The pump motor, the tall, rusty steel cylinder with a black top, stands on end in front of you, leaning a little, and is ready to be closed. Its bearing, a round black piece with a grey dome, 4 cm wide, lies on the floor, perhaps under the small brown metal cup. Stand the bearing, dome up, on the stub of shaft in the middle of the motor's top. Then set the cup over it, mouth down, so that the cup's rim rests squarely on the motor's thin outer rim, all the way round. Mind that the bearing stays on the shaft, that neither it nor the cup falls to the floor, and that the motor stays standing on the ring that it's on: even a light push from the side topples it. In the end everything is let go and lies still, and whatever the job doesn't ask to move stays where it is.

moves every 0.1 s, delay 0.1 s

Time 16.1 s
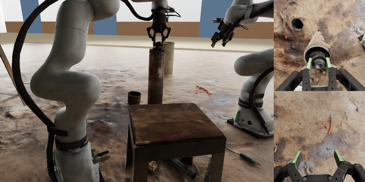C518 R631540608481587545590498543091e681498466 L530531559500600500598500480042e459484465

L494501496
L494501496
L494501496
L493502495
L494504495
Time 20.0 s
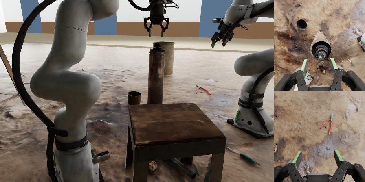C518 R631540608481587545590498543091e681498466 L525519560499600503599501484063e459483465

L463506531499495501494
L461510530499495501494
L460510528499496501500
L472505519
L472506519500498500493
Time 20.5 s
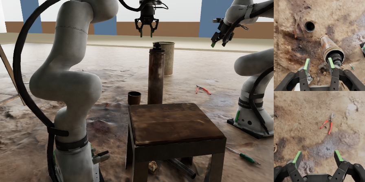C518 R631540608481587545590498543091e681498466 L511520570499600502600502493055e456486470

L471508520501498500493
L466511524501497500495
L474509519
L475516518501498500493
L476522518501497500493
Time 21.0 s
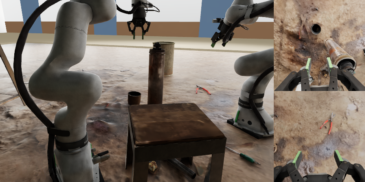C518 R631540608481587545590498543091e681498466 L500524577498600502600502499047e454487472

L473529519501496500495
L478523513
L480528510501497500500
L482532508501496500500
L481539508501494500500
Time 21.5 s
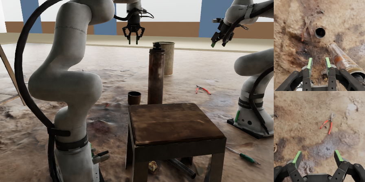C518 R631540608481587545590498543091e681498466 L492534585497600502600503505040e451488474

L484531503500495500500
L486533501500494500500
L488536500501493499500
L488543500501492499500
L489533497500493499500
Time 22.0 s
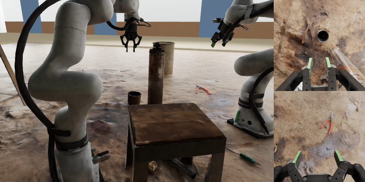C518 R631540608481587545590498543091e681498466 L488547589496600502599504512040e450488475

L490535495500493499500
L492537495501493499500
L493544496501492499500
L493534494500494499500
L493536494500494500500
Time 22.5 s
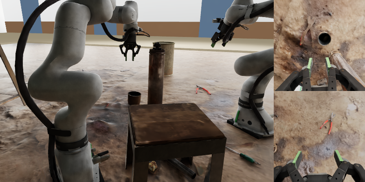C518 R631540608481587545590498543091e681498466 L486562589496600502598504519040e449488475

L494538494501493499500
L494544495501493500500
L494535494501494500500
L493537494501494500500
L493539495501494500500
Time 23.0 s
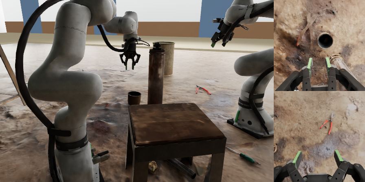C518 R631540608481587545590498543091e681498466 L487575589496600501597503526040e449489477

L493544495501493501500
L493534495501495501500
L493536496501494501500
L493538497502494502500
L493541497502494502500
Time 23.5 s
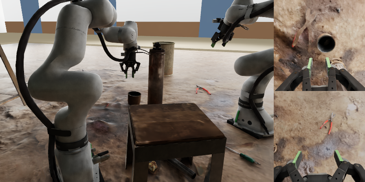C518 R631540608481587545590498543091e681498466 L487588589497600501595503531040e449491479

L493535496502495502500
L493531496502495502500
L492526496502496502500
L492522497502496502500
L492519497502496502500
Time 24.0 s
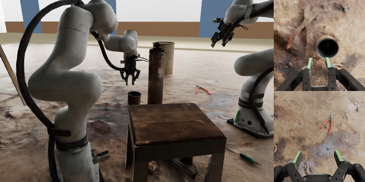C518 R631540608481587545590498543091e681498466 L487600589497600501593502537040e450494482

L492516497502497503500
L492514497502497503500
L492512496502498502500
L492511496502498502500
L491511496502498502500
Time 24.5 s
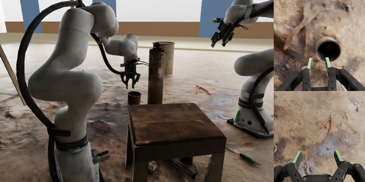C518 R631540608481587545590498543091e681498466 L487606589497600501592503539040e450496484

L491511497502498502500
L491508497501498502500
L492505497501498502500
L492502497502499502500
L492501497502499502500
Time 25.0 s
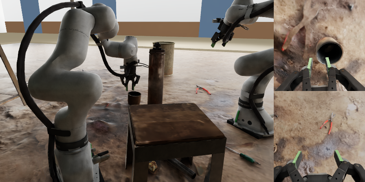C518 R631540608481587545590498543091e681498466 L487609589497600500591503540040e450497484

L492501497502499502500
L492501497502499502500
L493500496
L495498496
L496496495
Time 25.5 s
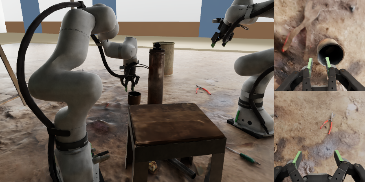C518 R631540608481587545590498543091e681498466 L486610589496600502591503541040e451497484

L497495496
L498496497
L499498498
hold
hold
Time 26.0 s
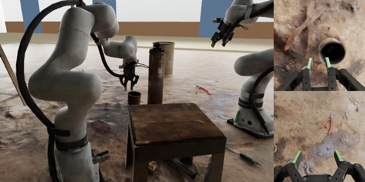C518 R631540608481587545590498543091e681498466 L485609588495600502591504541040e451495483

L501502501
L501501502
L501501502
L501501502
L501501502
L501501502
L501501502
L501512502500500501500
L500520502501500501500
L501522502
L500524502501500501500
L500522501
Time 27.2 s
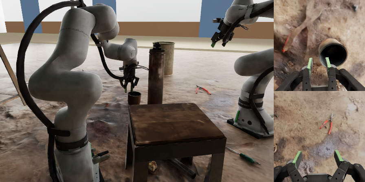C518 R631540608481587545590498543091e681498466 L485613588494600503591504541040e451496484

L499519501501500501500
L499516501
L499511500
L499509500
L499509500
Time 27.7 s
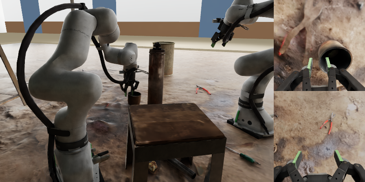C518 R631540608481587545590498543091e681498466 L484619588494600504591504541040e452499486

L499511500
L499512500
L499511500
L500508500
L500505500
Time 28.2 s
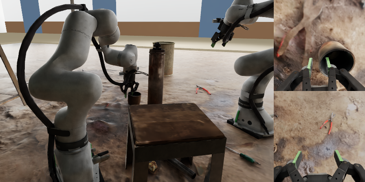C518 R631540608481587545590498543091e681498466 L484621588494600504591504541040e452500487

L500503501
L500503501
L500503501
L500502500
hold
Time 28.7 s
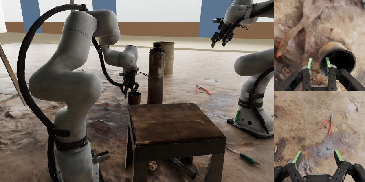C518 R631540608481587545590498543091e681498466 L484622588493600504591504541040e452500487

hold
hold
hold
L500500501501500501460
L500500501501500501460
L500500500500500500463
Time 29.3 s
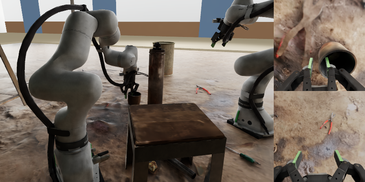C518 R631540608481587545590498543091e681498466 L484622588493600504591505541032e452500487

L500500499500500500473
L499500499500500500482
L499500499500500500492
L499500499500500500492
L499500499500500500492
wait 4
R488498502497499504500 L499485499
R476497504494498508500 L499470499
R464495506491497511500 L499456499
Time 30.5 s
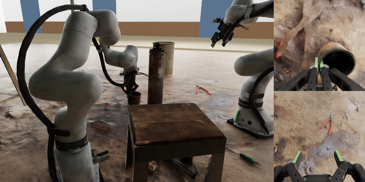C518 R631540608480587544590499543091e681497467 L484622588493600505591505541008e453500487

R468495507492497510500 L499456499
R465494509490497511500 L501445500
R463494510489497512500 L503438500
R458492510488497514500 L505432501499500497493
R453491511487496515500 L508434502500499491493
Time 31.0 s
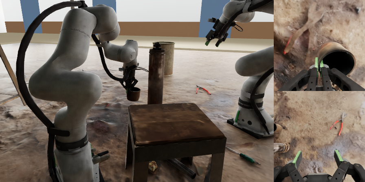C518 R619539609467588535587514546091e684491475 L483612588491599505591506542007e452496483

R449491512486496516500 L511439503501499484493
R455492511488496514500 L510450503502500482493
R454492512488496514500 L508455502502500480493
R452491513487496514500 L509456502503499479493
R457491513489496513500 L511459502504499480493
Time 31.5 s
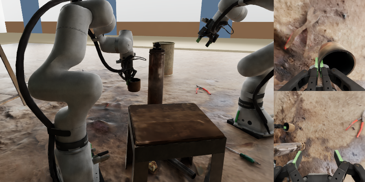C518 R603536611450585520581537546091e686483490 L484598590505600506589492546007e448491479

R455491514489495514500 L512455503505499479493
R453491514489495515500 L513453503505500478493
R457491513490495513500 L513454503505500480493
R455491514490495514500 L512453504506500480493
R453490514489495514500 L513451505507499479493
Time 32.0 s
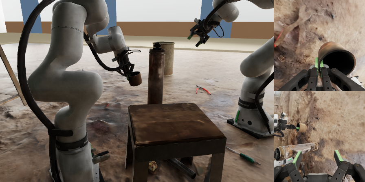C518 R587534614436577505570556543091e685477504 L486590591527596510582472549007e443488475

R457491513490495513500 L513453504506499480493
R456491513489495513500 L513452504507499479493
R454491512488494514500 L513450505507499478493
R458491510489494513500 L512452505507499480493
R456491511489494514500 L512451506507499480493
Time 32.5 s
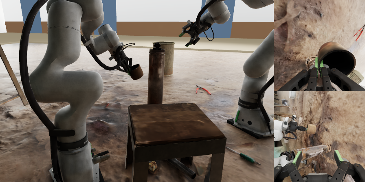C518 R571532617424564492557573537091e679473518 L488581593548587515571452551007e439485472

R454490512489494514500 L513449506507498479493
R458490511490494513500 L513451506507499480493
R456491512490494513500 L513449505508499479493
R454490513489494514500 L513446505508499478493
R458491512491495513500 L512448504507499480493
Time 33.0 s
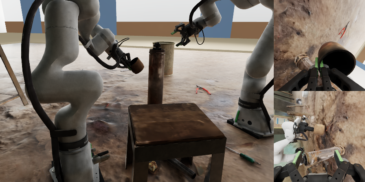C518 R556529619415548479542586529091e668471529 L489573595564574522557436552007e436484470

R456492514491495513500 L512446503507499479493
R453491514490495514500 L513443503507499478493
R457491513491495513500 L513445503507500479493
R456493514491495513500 L513444504508500479493
R454493514490495514500 L513442504508499477493
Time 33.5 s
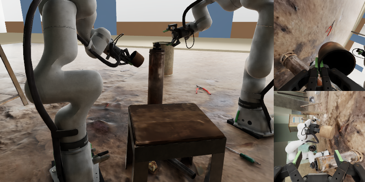C518 R541526621409529469525595517091e652471538 L491564597577558528539423551007e433483469

R458493513491495513500 L512444504508499479493
R456494513491495513500 L511441504509499478493
R455493513490494514500 L511438505509499476493
R463494511492495513500 L511442504509499479493
R465497508494496509500 L510441504509499478493
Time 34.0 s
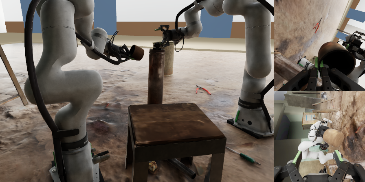C518 R525523623408508462507600504091e635476546 L493555599586538533518415550007e431483468

R468497505497497506500 L510442505509499478493
R471494502498498504500 L509442505510499479493
R480492502499498503500 L507449504509499484493
R484492501 L506452505509499485493
R486493500 L506453504508499485493
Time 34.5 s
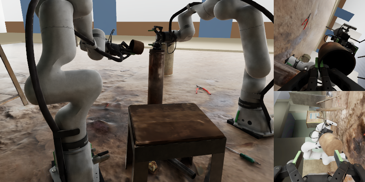C518 R514524623409502459502600502091e626480550 L495547600590521538501412547007e430483468

R486494499 L506453504509500486493
R486495499 L505454504509500487493
R487496501 L505455505509500487493
R487497502 L504455505508500487493
R486497502 L504456505508500487493
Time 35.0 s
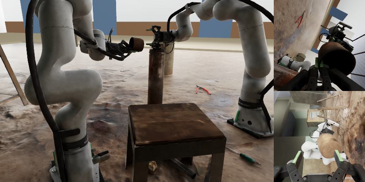C518 R511523621410501457501600502091e624481550 L496543600591513540492411546007e429483468

R486497502498502500500 L504457506509500488493
R488497503498502500500 L503460505509500490493
R491497504498502500500 L503462505508500491493
R493497504498502500500 L503463505508500492493
R494497505498502500500 L503463504508500492493
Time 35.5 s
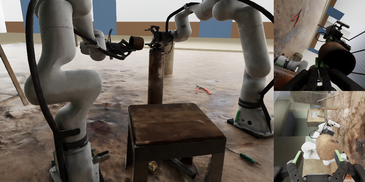C518 R508523620410501457500600502091e624481550 L496541601591508541488412545007e429483468

R494497505498502500500 L502463504508501492493
R495497503 L502464504508501493493
R496498502 L501469504507500494493
R498499501 L500477505505500496493
L501486503
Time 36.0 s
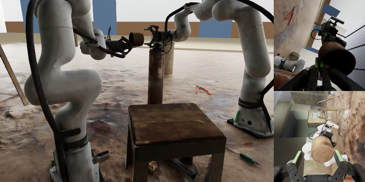C518 R507522621409500459500600500091e623481550 L497533601591500541482410539007e428483467

L501495501
hold
L501502500
L500502500
L500502500
L500502500
L500502500
L500502500
L500502500
L500502500
L500502500
R491500496 L500502500
R481499491 L500502500
R472499487500501500500
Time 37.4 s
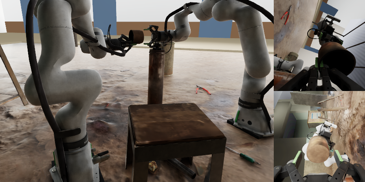C518 R506522621409500459500600500091e623482550 L497532602591498540482409538007e428483467

R469499486
R475499489
R481500492
R485500494
R488500495
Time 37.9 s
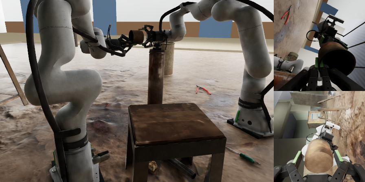C518 R497522616409500459500600500091e621482548 L497532602591498540481410538007e428483467

R489500495
R490500494
R491500493
R492500492
R493500492
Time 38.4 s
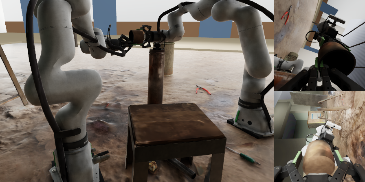C518 R494522613409500459500600500091e620482548 L497532602591498540481410538007e428483467

R494499494
R497499496
R499498498
R500498498
R500498499
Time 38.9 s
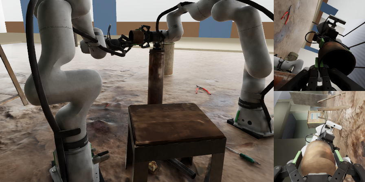C518 R492522612409500459501600500091e620482547 L497532602592498540482410538007e428483468

R500498498
R500498498
R500498498
R500498499
R501498499
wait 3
R501500499500501500460
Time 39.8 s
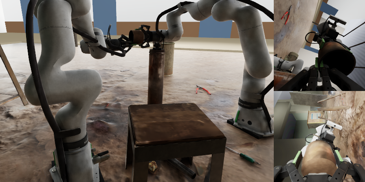C518 R492522612409500460500600500091e620482547 L497532602591498540482410538007e428483468

R501500499500501500460
R501499499500500500460
R501498498500500501460
R501498498500500501460
R501498498500500501460
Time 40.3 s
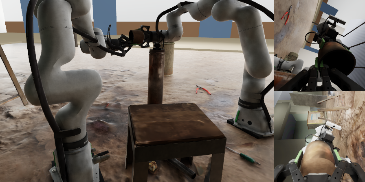C518 R492522612408501460501600500086e620482547 L497532602591498540482409538007e428483467

R501498498
R501498498
R500498498
R500499498
R500499498
R500499498
R499499498
R499499498
R499499498
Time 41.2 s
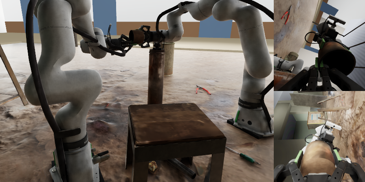C518 R492522612408500461500600500086e620482547 L497532602592499540482409538007e428483467

R499499499
R499499499
R499498499
R499498499
R499498499
R499498499
R499499499
R499499499
R499499499 L499501500499500500529
L500501500499500500529
L500501500499500500528
R502498504 L500502500499500500518
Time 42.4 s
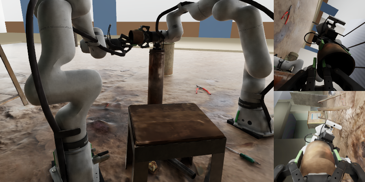C518 R491523609409500459500600500086e620482547 L497531602592499540482410538027e428483467

R505497509 L500502500500500500509
R505497510 L500502500
R504497508 L500502500
R503497505 L500502500
R501498502 L500502500
